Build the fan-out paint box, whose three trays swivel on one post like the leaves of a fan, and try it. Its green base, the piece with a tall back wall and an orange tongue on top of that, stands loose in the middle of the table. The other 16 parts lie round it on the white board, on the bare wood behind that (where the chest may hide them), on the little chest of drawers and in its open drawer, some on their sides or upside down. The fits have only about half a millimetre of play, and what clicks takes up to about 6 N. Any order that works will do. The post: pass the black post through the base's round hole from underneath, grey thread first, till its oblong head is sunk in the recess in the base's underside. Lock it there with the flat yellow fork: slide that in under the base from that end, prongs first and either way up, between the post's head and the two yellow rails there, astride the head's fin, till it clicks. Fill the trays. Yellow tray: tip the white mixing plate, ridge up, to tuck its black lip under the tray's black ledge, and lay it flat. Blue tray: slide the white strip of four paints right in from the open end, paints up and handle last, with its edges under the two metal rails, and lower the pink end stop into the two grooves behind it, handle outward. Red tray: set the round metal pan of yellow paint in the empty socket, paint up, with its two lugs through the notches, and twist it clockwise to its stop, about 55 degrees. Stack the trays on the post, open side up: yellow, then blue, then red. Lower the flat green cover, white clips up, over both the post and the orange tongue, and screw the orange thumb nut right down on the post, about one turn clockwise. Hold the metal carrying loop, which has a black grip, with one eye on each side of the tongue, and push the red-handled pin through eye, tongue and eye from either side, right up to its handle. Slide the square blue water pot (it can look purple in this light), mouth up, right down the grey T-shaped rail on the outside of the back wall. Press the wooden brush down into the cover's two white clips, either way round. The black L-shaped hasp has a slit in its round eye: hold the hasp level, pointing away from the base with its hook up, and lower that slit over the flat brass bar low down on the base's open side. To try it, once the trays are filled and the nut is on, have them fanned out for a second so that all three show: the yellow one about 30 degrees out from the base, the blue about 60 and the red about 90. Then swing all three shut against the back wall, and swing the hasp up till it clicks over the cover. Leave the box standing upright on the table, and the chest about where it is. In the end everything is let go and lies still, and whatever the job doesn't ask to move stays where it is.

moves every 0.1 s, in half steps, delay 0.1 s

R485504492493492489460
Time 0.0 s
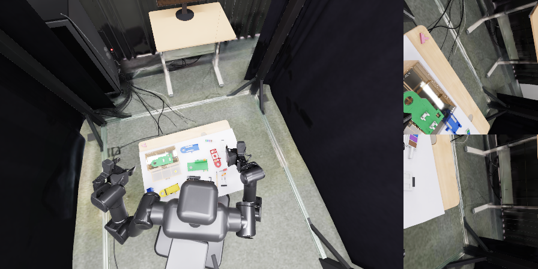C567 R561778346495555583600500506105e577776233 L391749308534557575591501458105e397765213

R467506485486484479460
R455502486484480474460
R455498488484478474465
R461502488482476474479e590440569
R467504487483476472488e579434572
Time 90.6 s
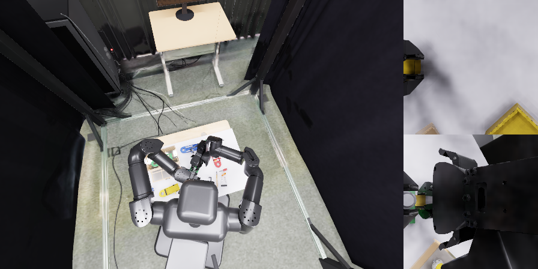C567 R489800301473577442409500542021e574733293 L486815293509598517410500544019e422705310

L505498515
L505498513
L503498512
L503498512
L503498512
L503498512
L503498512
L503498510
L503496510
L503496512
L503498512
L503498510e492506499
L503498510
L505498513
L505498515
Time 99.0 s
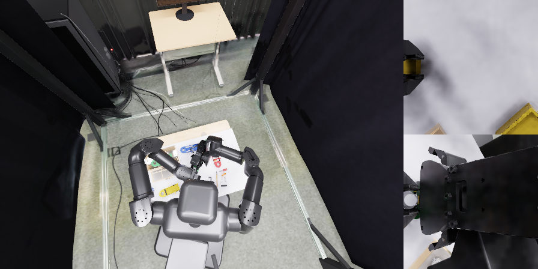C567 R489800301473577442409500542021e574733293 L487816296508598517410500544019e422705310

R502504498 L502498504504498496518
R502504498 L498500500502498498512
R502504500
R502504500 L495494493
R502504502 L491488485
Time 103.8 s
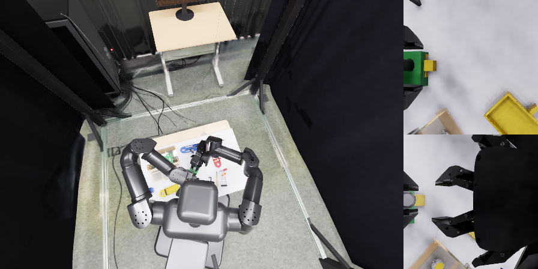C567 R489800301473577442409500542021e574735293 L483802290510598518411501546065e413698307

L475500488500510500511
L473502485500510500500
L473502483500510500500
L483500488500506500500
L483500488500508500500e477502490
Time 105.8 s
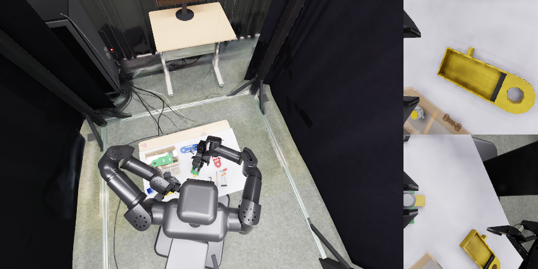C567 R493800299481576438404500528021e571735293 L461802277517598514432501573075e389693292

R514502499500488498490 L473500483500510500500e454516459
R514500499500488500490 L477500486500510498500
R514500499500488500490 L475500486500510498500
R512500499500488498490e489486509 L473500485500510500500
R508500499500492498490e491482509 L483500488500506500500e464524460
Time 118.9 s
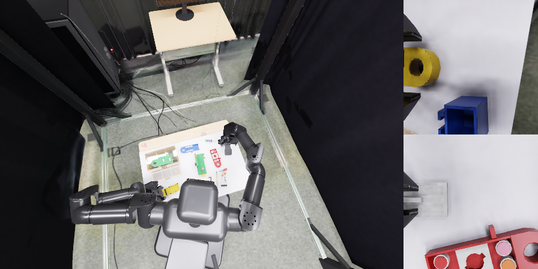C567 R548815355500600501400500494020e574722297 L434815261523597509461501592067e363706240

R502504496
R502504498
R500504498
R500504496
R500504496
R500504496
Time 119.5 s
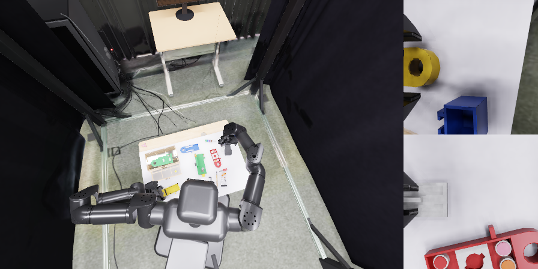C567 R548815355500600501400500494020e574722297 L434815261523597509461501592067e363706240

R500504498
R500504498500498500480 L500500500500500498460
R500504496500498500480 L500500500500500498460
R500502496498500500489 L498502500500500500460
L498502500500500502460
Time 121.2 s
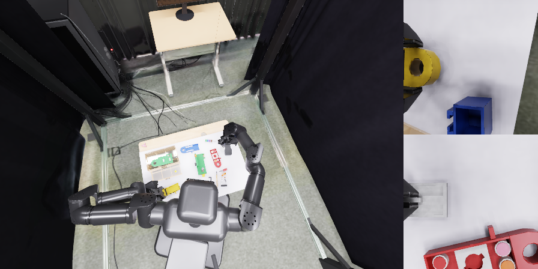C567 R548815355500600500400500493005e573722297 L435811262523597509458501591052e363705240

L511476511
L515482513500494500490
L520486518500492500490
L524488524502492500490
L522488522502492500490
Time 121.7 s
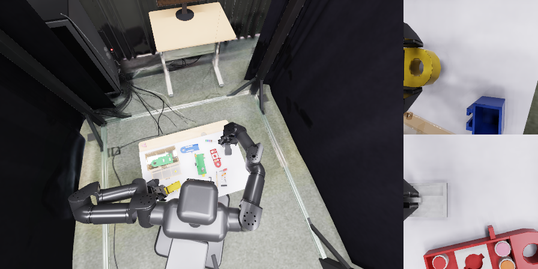C567 R548815355500600500400500493005e573722297 L440807265522597511452501588052e363708243

L522488522500492500490
L520488522500492502490
L522488522502492502490
L520490518502492500490
L522490518500492500490
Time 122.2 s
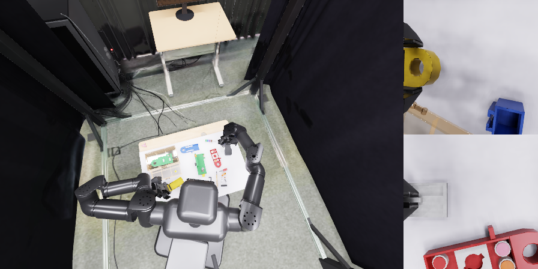C567 R548815355500600500400500493005e573722297 L445804269520597512445501584052e365714252

L522488520500490500490
L524488522500490498490
L524488520500492500490
L524488520502492500490
L524488520502490500490
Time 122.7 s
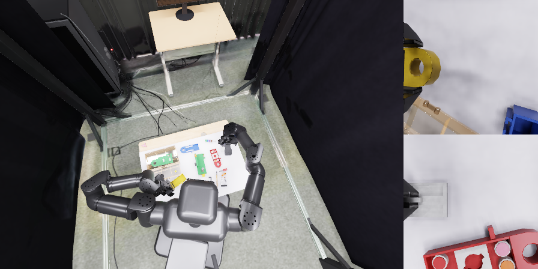C567 R548815355500600500400500493005e573722297 L450801273518597513438501579052e367719259

L522488518500490500490
L522488518500492500490
L522488520500492500490
L524488518500492498490e512526517
L524488520502490498490e515526515
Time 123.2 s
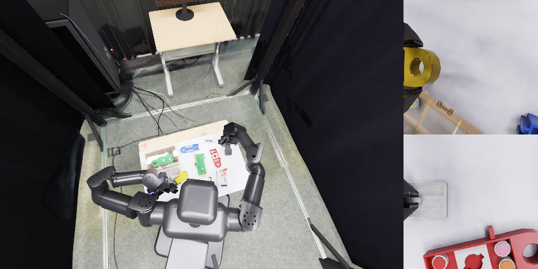C567 R548815355500600500400500493005e573722297 L455798277516598514432501573052e371723265

L524488518500490500490
L525488516500490500490
L524488518500490500490
L524488518500492500490
L522488518500492498490
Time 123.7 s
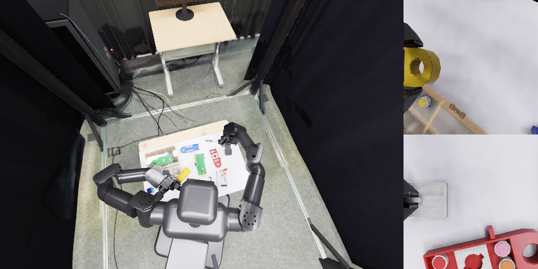C567 R548815355500600500400500493005e573722297 L461796281514598515425501566052e375728270

L522488518500492498490
L522488518502492500490
L524488518502490500490
L525488516500490500490
L524486518500490500490
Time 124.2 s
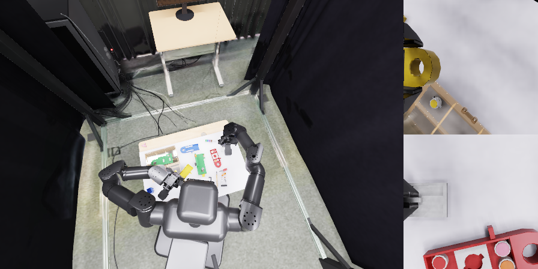C567 R548815355500600500400500493005e573722297 L466793285513598516420500560052e379731275

L524486518502490498490
L524486518502492498490
L523488516500492500490
L522488518500492500490
L522488518500492498490
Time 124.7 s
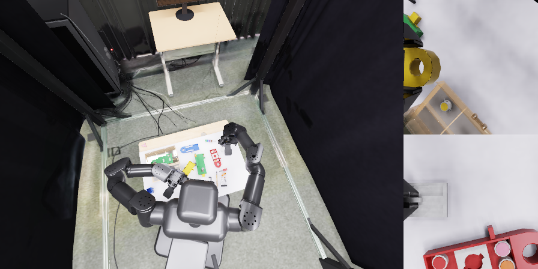C567 R548815355500600500400500493005e573722297 L472790289511598518415500553052e384734281

L524486518502490498490
L524486518502490500490
L525486516500490500490
L524486518500490498490
L524486518502492498490e521486528
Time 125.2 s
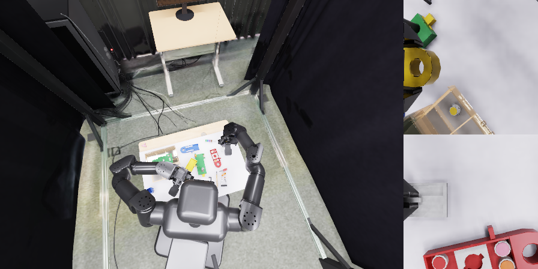C567 R548815355500600500400500493005e573722297 L477788293509598519411500545052e389736286

L523488516502492500490e519482530
L523492516500492500490
L523496516500490500490
L524498518502490500490
L526498519502490498490e524488526
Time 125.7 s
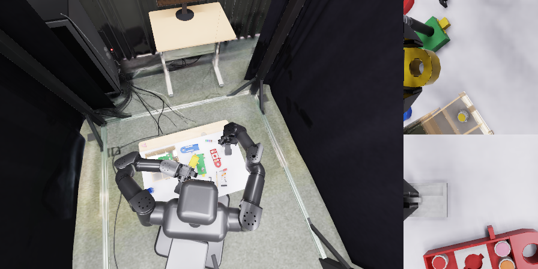C567 R548815355500600500400500493005e573722297 L483786297508598521407499537052e395734291

L525498516500490498490e523480528
L522496518502490500490
L525496516500490500490
L519498512
L519498514502494500490e518478522
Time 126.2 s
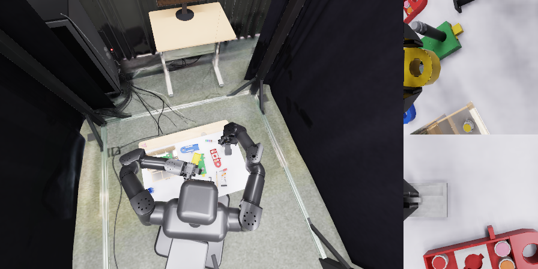C567 R548815355500600500400500493005e573722297 L488786301506598521404500529052e401733296

L523498516502490500490e524474526
L524498518502490500490
L524500518500492500490
L524500518502490500490
L524500518502490498490e526480521
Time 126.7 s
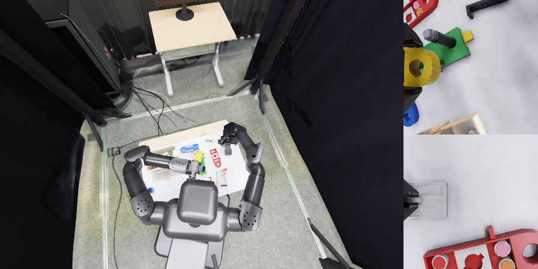C567 R548815355500600500400500493005e573722297 L494786305504597523402499519052e407730301

L525500514500492498490e524472522
L515498513502494500490
L515500511502494500490
L517502512502494500490
L517502512500494500490e521476516
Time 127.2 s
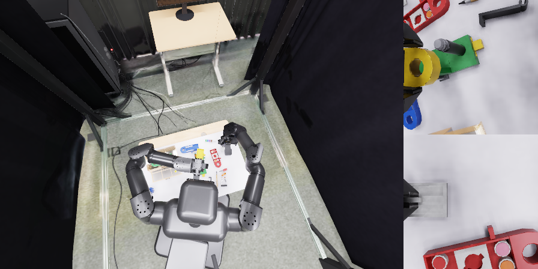C567 R548815355500600500400500493005e573722297 L499786308503597524401500513052e412728304

L515502510500494500490e519470516
L511500513502494500490
L511502507
L511502507502496500490
L512500505e517476512
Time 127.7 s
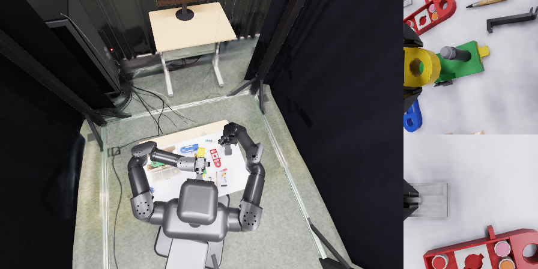C567 R548815355500600500400500493005e573722297 L501787311502597525400500508052e416724306

L510500505500496500490e515470511
L507498509
L508500505
L508500505500498498490
L508500505
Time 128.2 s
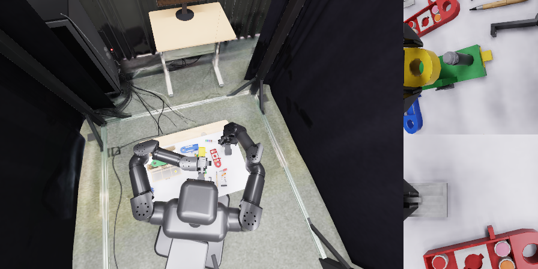C567 R548815355500600500400500493005e573722297 L503787312501597525400500505052e419721308

L508500503e513478507
L510500503500498500490e515474510
L506498505
L506500503
L506498503502498498490
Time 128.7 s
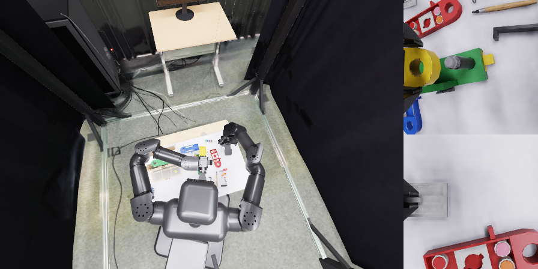C567 R548815355500600500400500493005e573722297 L504788313501597524400500504052e421718309

L506498503
L506500501e510482505
L506500501500500500490e512480505
L506498505
L506500505500498500490
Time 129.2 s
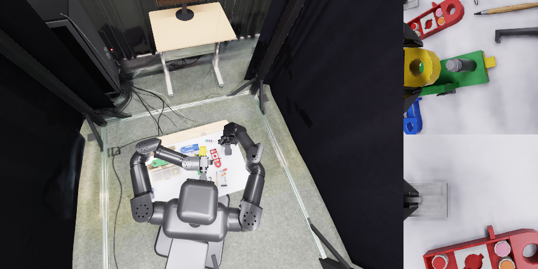C567 R548815355500600500400500493005e573722297 L505788313501597525400500502052e422717310

L506500505
L506498503
L504498498
L504498498
L504498498
L504498498
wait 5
L501500488
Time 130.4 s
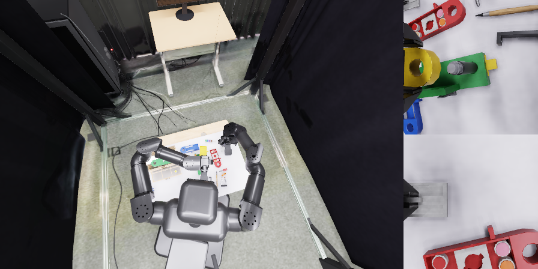C567 R548815355500600500400500493005e573722297 L506788314500597525400500501052e423717310

L500500478
L501500474
L498500476
L500502478
L500504480e508488503
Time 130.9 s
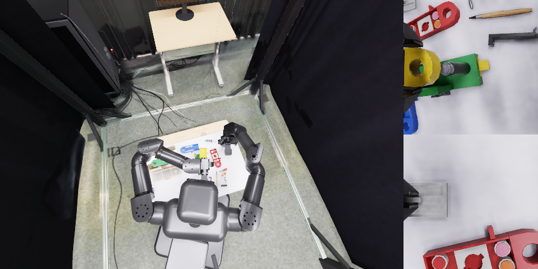C567 R548815355500600500400500493005e573722297 L507787309501597525400501501052e424717310

L500504482498500500490e508484505
L497500486
L497502486
L499502488
L499506494
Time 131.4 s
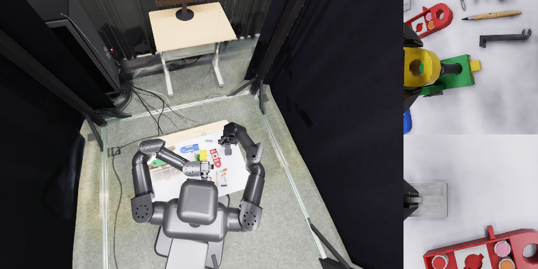C567 R548815355500600500400500493005e573722297 L507788305501597525400501501052e425716310

L498510498
L498512498e506492503
L500508500e506488503
L498506502
L498508502
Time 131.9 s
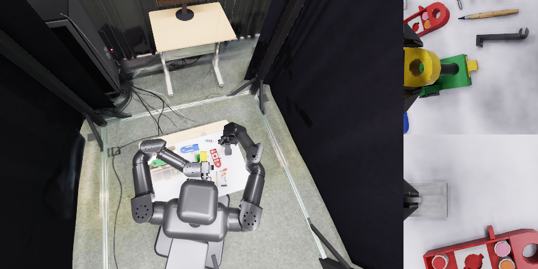C567 R548815355500600500400500493005e573722297 L507789304501597524400501501052e426715311

L498508500
L500508500
L500506500
L498506500
L498508500
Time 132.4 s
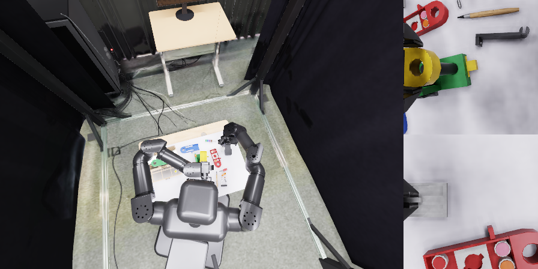C567 R548815355500600500400500493005e573722297 L507791304501597525400501501052e427716311

L498508500
L498508500
L500506502
L500506500
L500506500
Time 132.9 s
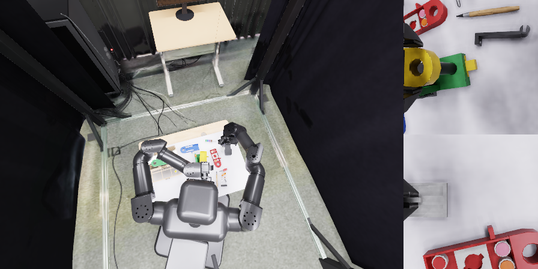C567 R548815355500600500400500493005e573722297 L507792305501597524400501501052e427716311

L498508500
L498506500
L498504500
hold
hold
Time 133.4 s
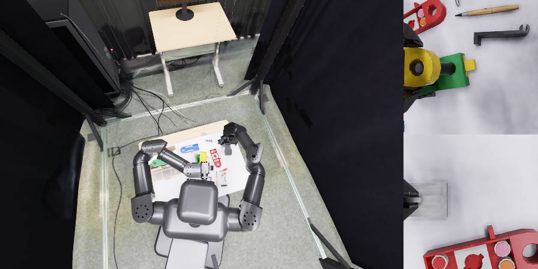C567 R548815355500600500400500493005e573722297 L506793304501597524400501501052e427717310

hold
L500510500
L500518500
L498524500
L498524500
L500522500
L500522500
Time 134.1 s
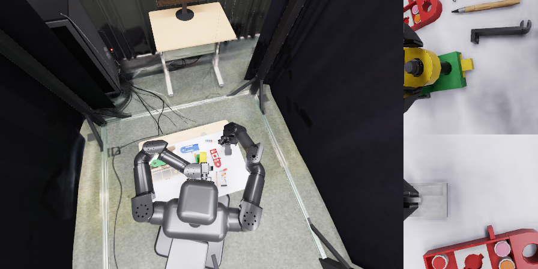C567 R548815355500600500400500493005e573722297 L506798304501597524400501501052e427719310

L500522500
L498522500
L498512500e496518496
L500512500e496520496
L500514500
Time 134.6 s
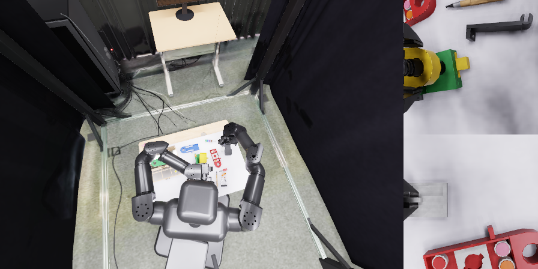C567 R548815355500600500400500493005e573722297 L506802304501597525400501501052e428722310

L500514500
L500512500
L500512498
L500512498
L500510500
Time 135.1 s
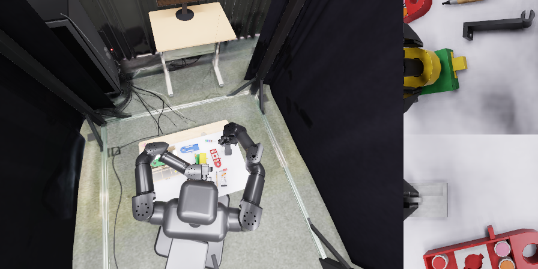C567 R548815355500600500400500493005e573722297 L506806304501597524400501501052e428725309

L500508500
L500508500e496516496
L500508500e496516496
L500508500
L500506500
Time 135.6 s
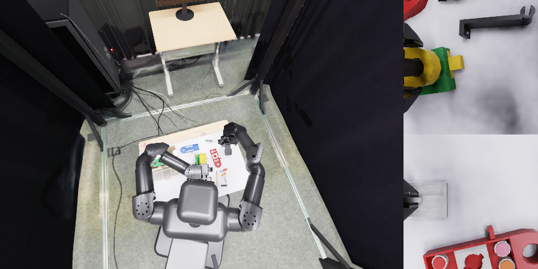C567 R548815355500600500400500493005e573722297 L506808304501597524400501501052e428727308

L500506500
L500504500
L500504500
L500504500
L500506500
